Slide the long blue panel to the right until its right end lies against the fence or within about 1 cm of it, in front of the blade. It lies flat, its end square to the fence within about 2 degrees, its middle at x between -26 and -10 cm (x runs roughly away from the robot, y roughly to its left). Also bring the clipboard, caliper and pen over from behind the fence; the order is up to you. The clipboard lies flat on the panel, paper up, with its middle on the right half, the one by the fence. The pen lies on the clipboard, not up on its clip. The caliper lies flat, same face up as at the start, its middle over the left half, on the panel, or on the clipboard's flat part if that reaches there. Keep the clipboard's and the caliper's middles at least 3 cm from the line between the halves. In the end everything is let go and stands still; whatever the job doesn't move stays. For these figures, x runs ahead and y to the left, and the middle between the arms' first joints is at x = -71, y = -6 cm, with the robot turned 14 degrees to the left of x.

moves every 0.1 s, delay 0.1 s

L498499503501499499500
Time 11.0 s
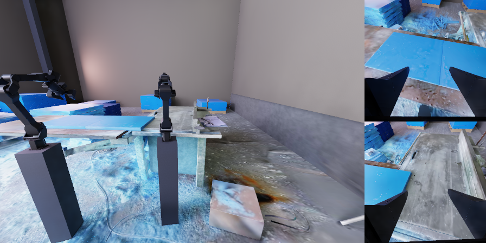C516 R460530548487566574599500517086 L263528520490567574599498515087

L493497510502496498500
L486494521504492496500
L478491532507489493500
L469490541510486491500
L460489547512483489500
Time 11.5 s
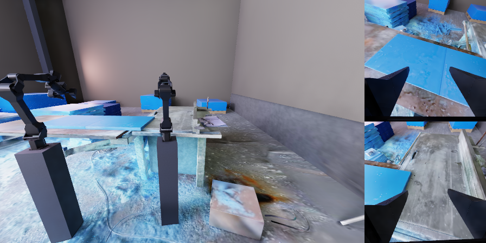C516 R460530548487566574599500517086 L255525532484561577595488529087

L451489552515480487500
L441491554517479486500
L432496554519478485500
L424498551521478484500
L417503546523478484500
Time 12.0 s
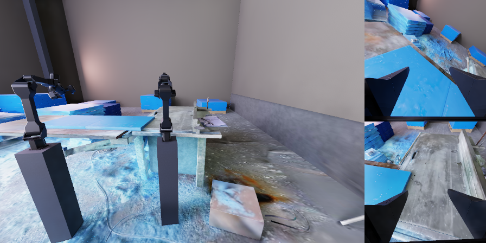C516 R460530548487566574599500517086 L224523559467542584572454552087

L411508539524479484500
L407513529526480485500
L407519519527482486500
L407524508528483487500
L410527498528485488500
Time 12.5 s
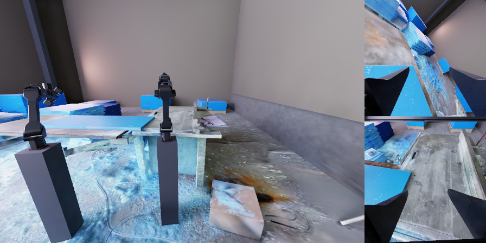C516 R460530548487566574599500517086 L177531572444516581538418542087

L416530488527487489500
L424532480526489491500
L432533473524490492500
L443531469522492494500
L452529468520493496500
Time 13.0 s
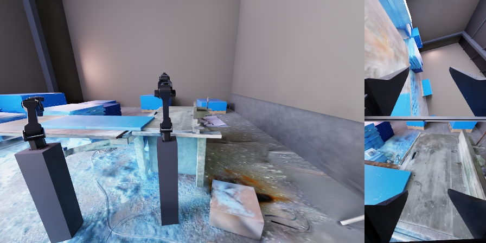C516 R460530548487566574599500517086 L139548560429493570518402508087

L462525470518495497500
L471521474514497498500
L481514480510498499500
L489508488506498499500
L496502495
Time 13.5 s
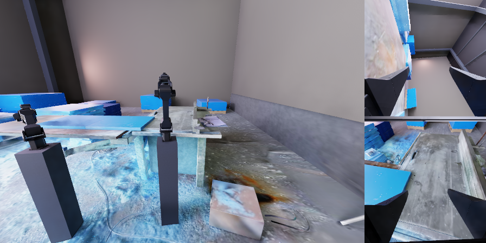C516 R460530548487566574599500517086 L126558548424481562515402487087

L499498499
hold
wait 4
R496502504500499500500
R485506514500496500500
R469514526499492500500
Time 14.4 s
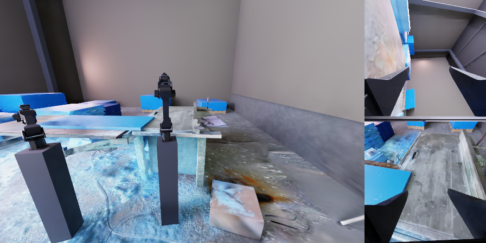C516 R458532550486567573598500519086 L126558548424480562514402486087

R452522536499489500500
R437532540499486500500
R425541539499485500500
R415549532499484500500
R411555522499483500500
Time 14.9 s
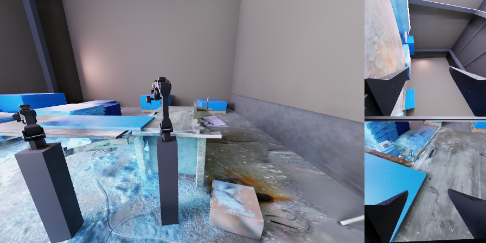C516 R426550568469569566591501542086 L126558548424480562514402486087

R412557511500484500500
R419557501499485500500
R431552494499487500500
R448541491499490500500
R469525493500494500500
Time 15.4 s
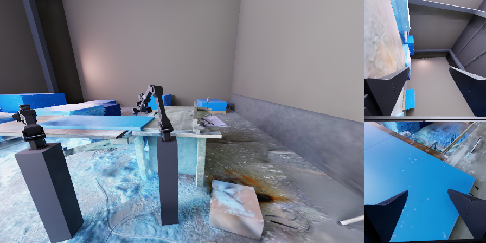C516 R389578568455570555578501563086 L126558548424480562514402486087

R487508498
R498501501
hold
hold
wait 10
R500502500500500500460 L500502500500500500460
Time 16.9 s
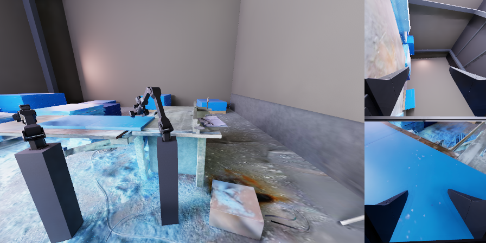C516 R386580567453570554576501564086 L126558548424480562514402487087

R500505499500500500460 L500504500500500500460
R501505500500501500460 L500507500500500500460
R501505500500501500460 L500506500500501500460
R500504500500500500472 L500506500500500500472
R500506500500500500484 L500505500500500500485
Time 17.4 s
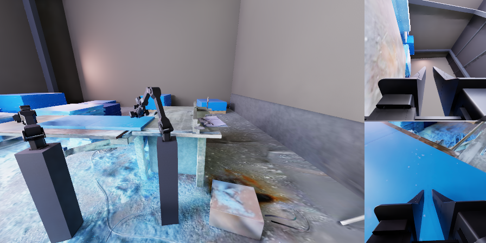C516 R386582567453570555577501564000 L126560548424480562514402486000

R500506499 L500505501
R501506500 L500505501
R500505500 L500505500
R500505500 L500506501
R500503500 L500504501
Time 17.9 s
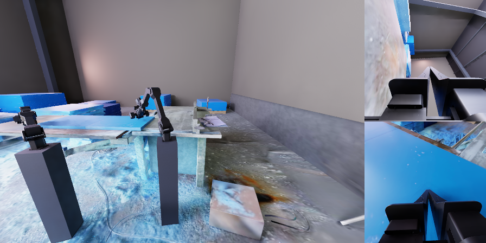C516 R386584567453569555577501564000 L126563548424480562514402487000

R501502500 L501503500
R500503500 L501504500
R500503500 L500505501
R501504500 L500504501
R500504499 L500505501
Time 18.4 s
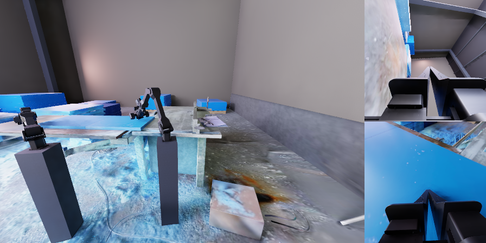C516 R386586567453569555577501564000 L126564548424480562514402486000

R500504500 L501503500
R500503500 L501504500
R501506500 L500504500
R501505499 L500505501
R501506499 L500503501
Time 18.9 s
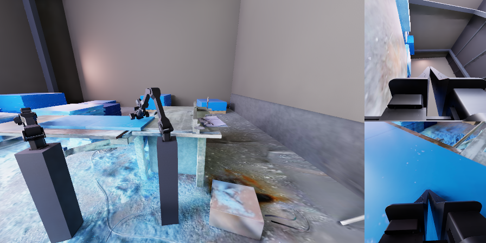C516 R386586567453568555577501564000 L126565548424480562515402486000

R501508499 L500503501
R501508499 L501503500
R501506499 L501503500
R501506500 L500505501
R501506500 L500504501
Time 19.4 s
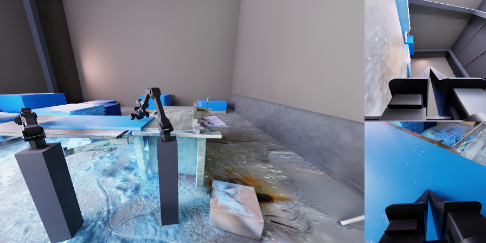C516 R386586567452568556577501564000 L126565548424479562515402486000

R501506499
R501505498
R501506498 L500503500
R501506499 L500502500
R501506499
R501506498
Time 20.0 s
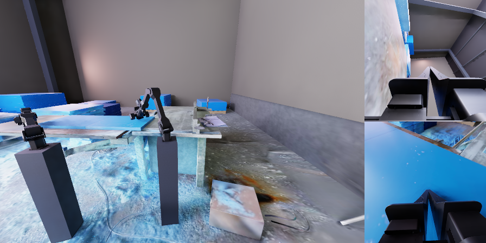C516 R386586568452568556577501564000 L126565548424479562515402486000

R502506499
R502507499
R501506498
R501507498
R501506498 L501500498
R502506499 L502497497
R502507498 L503496497
R502506499 L502495497
R501507498 L502494496
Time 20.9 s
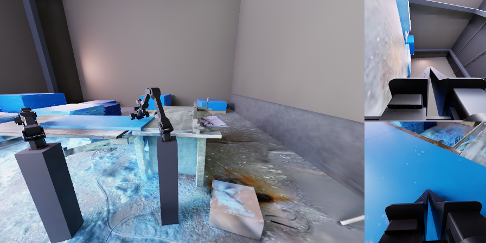C516 R386586568452568556577501564000 L127565548424480562514402487000

R501506498 L502494496500501500500
R502508498 L502494499
R502507499 L502494501
R502507498 L502494501
R502507498 L503495502
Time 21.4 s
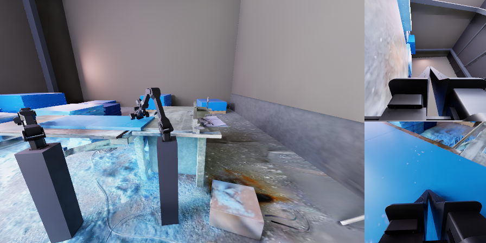C516 R386586568452568556577501564000 L128566547424482563513402487000

R502507498 L503494503
R502507498 L504495504
R502507498 L503494504
R502507498 L505495505
R501507497 L506494506
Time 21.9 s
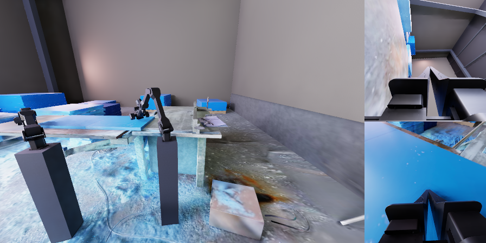C516 R386586568452567556577501564000 L128566547423482561514402488000

R502508498 L506495506
R502508498 L506495507
R502508497 L507495508
R502509497 L508495509
R502508497 L508495509
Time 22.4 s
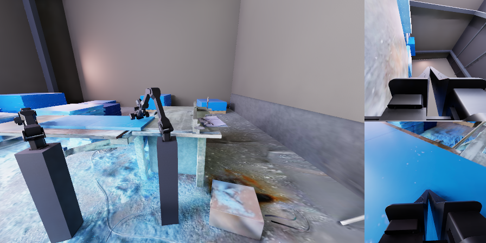C516 R386586568452567557577501564000 L128566546422481560514402488000

R502508497 L509495510
R502508497 L510496511
R503508498 L511495512501503501500
R502508498 L512496513501503501500
R502508498 L512497513501503501500
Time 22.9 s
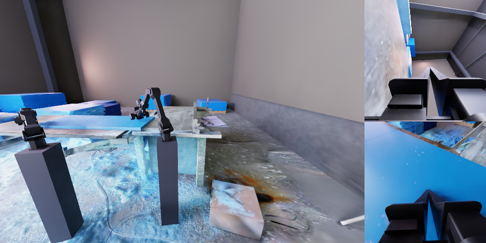C516 R386586568452567557577501564000 L128565546421481559515402488000

R501507497 L513497514501503501500
R502507497 L513496514501503500500
R503507498 L513496514501504500500
R504507497 L514497514501505500500
R504508497 L514497513501504500500
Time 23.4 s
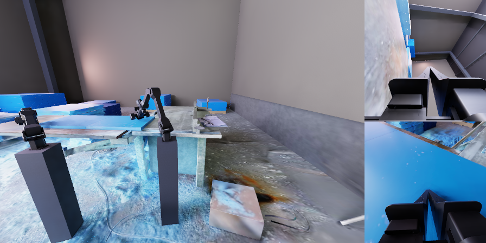C516 R387586568452567557577501564000 L129565546421481558516402489000

R504509497497500498500 L513495512501504501500
R504508497 L514497513501504500500
R503507497 L513497512501504500500
R504508497498501499500 L513497512501504500500
R504507497 L513496512501504500500
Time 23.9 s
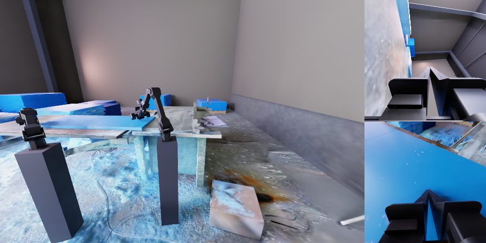C516 R388586568453567557578501563000 L130565546422481559516402488000

R504508496 L514496512501504500500
R505508497 L514497512501504500500
R505508497 L514497512501504500500
R505508497 L515496512501504501500
R506508497499501499500 L515497511501504500500
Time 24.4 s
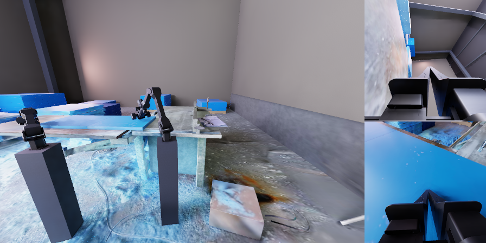C516 R390586568453567557578501562000 L132565546422480559516402488000

R506508497 L515497511501504500500
R506508497 L516497513501504500500
R506508497498501499500 L515497512501504500500
R506508496 L515497511501504500500
R506508497497501498500 L516496511501504500500
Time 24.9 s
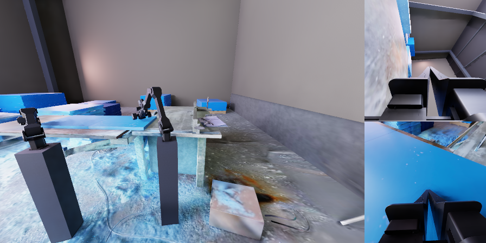C516 R392586568454567559579501561000 L135565546422480560515402488000

R506507497 L515498511500504500500
R506507497 L516498512501505500500
R500500500500500500500 L500500500500500500500
R500500500 L500500500500500500500
L499501498
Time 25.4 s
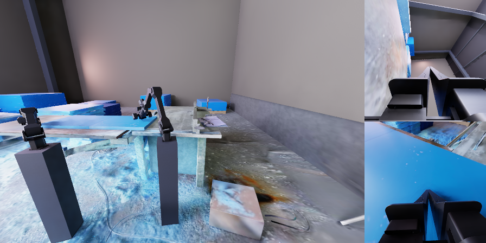C516 R393586568455568558579501561000 L135565546422480560515402487000

R501504499 L499502499
R501504499 L499504499
R501503499 L497500501
R501504499 L495499504500501500500
R500502499 L496498505500502500500
R501503499 L500500500500500500500
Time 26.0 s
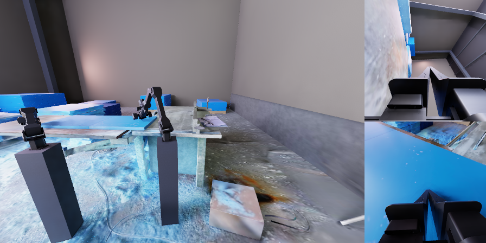C516 R393586568455568558579501561000 L135565546422480559515402487000

L500500500500500500500
R501502499 L498502497
R501502499 L498507492
L498506494
L496501497499501500500
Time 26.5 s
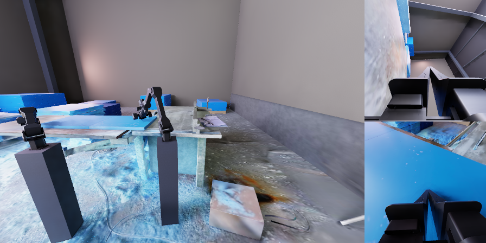C516 R393586568455568558579501561000 L135565544422479559516402485000

L491490496499502501500
L488485499499504502500
L491491498
L496486498502501503500
L498490500
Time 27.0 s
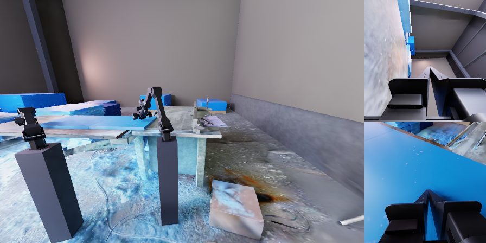C516 R393586568455568558579501561000 L132566544424482562513402487000

L500493500
L500494501
L499493500
L500492501
L500496500
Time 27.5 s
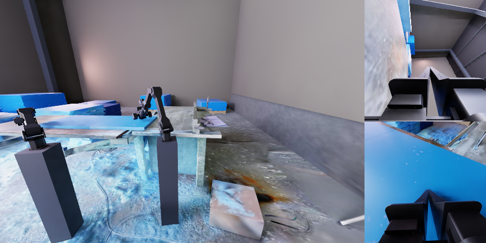C516 R393586568455568558579501561000 L132565544424481562514402487000

L499496499
L500497500
hold
hold
hold
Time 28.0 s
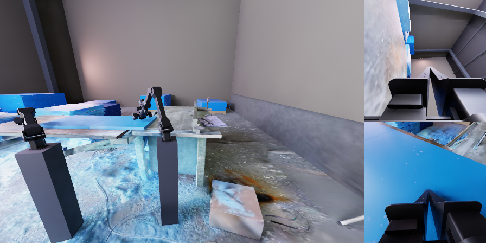C516 R393586568455568558579501561000 L132564544424480562515402486000

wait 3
L501500503
L502502507499501500500
L503501508
L502502506500501499500
L502501506
L501501506500501500500
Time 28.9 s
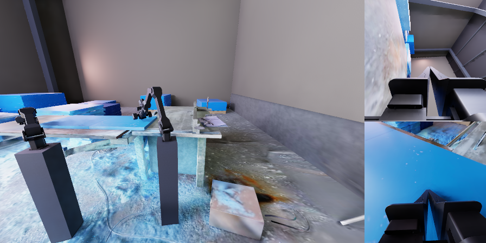C516 R393586568455568558579501561000 L133564547425480563514402486000

L501502505
L501502505
L502502505500501500500
L502501505
L501502504
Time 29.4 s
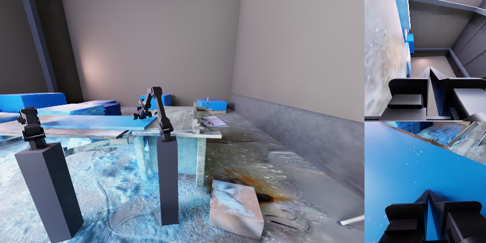C516 R393586568455568558579501561000 L134564549426480564514402486000

L500500502500501500500
L501501504
L501502504
L502501505
L502500504499501500500
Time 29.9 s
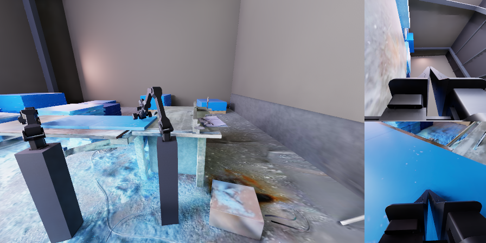C516 R393586568455568558579501561000 L134564551426480565514402486000

L502501505
L501501505
L501501504
L501501502
hold
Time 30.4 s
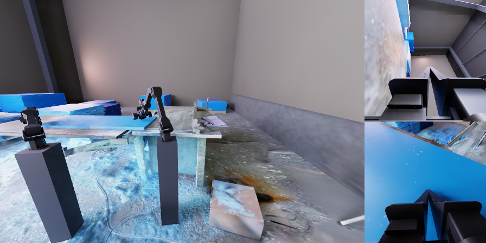C516 R393586568455568558579501561000 L135564553427480565514402486000

hold
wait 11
L501499500500502500500
R500501500 L502499500
R500502499 L502499500
R500502499 L502499501
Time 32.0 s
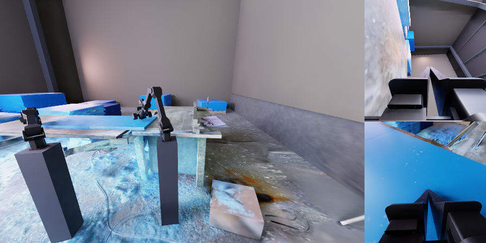C516 R393586568455568558579501561000 L135565553428481566514402486000

R501502499 L503500503
R502503499 L503500502
R501503498 L503500502
R501503499 L503501502
R501503499 L503500502
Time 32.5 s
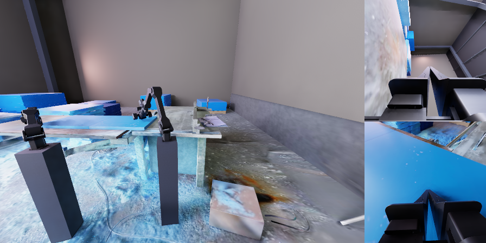C516 R393586568454567559579501561000 L137565554428480566514402486000

R501502499 L503500502
R501502499499500499500 L503501503
R500503498 L504499504
R501503499 L505501504
R502503499 L505501505
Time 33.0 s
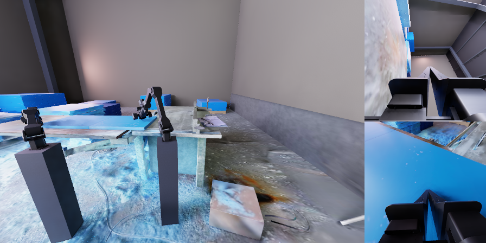C516 R393586568454567558579501561000 L137565554427480565515402487000

R502504498 L507501507
R501505497 L508501507
R502505498498500499500 L507501507
R502505498 L508501508
R501504498 L509501508
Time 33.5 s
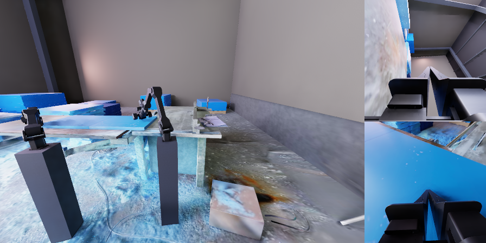C516 R393586568455567558579501561000 L137565553426480564515402487000

R501504498 L510501510
R501504498 L510503510500503499500
R501504498 L511501511500503499500
R502504498 L511501510
R503504498 L512502511500504499500
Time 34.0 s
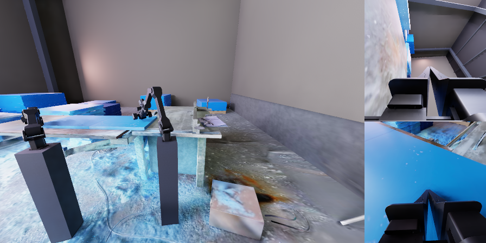C516 R393586568455567558579501561000 L137565553424480562515402487000

R504505498 L513501511500504500500
R503504498 L512502510500504499500
R504504498 L513501510501504499500
R504504499 L512501510500504500500
R503504498499501499500 L512500510500504500500
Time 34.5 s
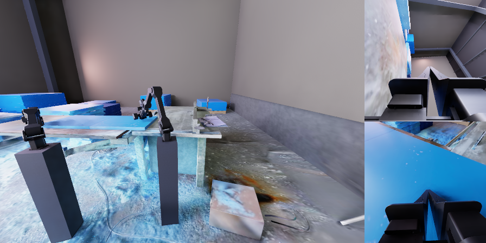C516 R395586567455567558580501561000 L138565553425480563515402487000

R504504498 L513502511500504499500
R504504498 L514501511501504499500
R504504498 L513502510500503499500
R505504498 L513502510500503499500
R505505498499501500500 L514502510500504499500
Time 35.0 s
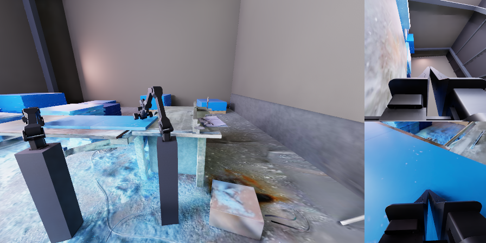C516 R396586567455568559580501560000 L139565553425480563515402487000

R505505499 L514501510500504500500
R505504499 L514502511500504500500
R505505498 L514501511500504500500
R506504498498501499500 L514501510500504499500
R506505498 L515503510500504499500
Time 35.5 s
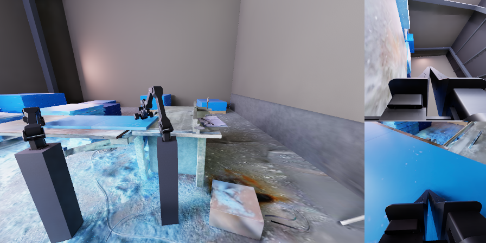C516 R398586567456567559581501559000 L141564553426480564515402487000

R505504499 L515503510500504499500
R505504499499501499500 L514501510501504499500
R505504498 L514501510501504499500
R505505498 L515502511500504499500
R506505498499501499500 L515502511500504499500
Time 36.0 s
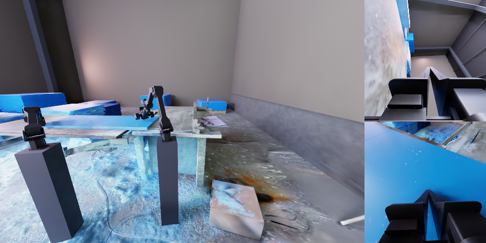C516 R400586567457568559581501558000 L143564553426480564515402487000

R505504498 L515501510500504499500
R505504498 L514502510500504500500
R505504498499501500500 L514502510500505500500
R506504499 L515501510500505499500
R506504499 L515503510500504499500
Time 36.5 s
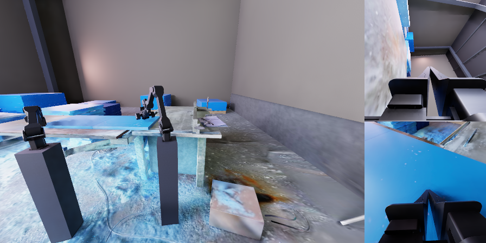C516 R402586567457567560582501557000 L145565554427480566515402487000

R505504498499501499500 L514502509500504499500
R505504498 L515502510500504499500
R506504499 L514502509500504499500
R505504498 L514502509500504499500
R505504498499501499500 L514502510500504499500
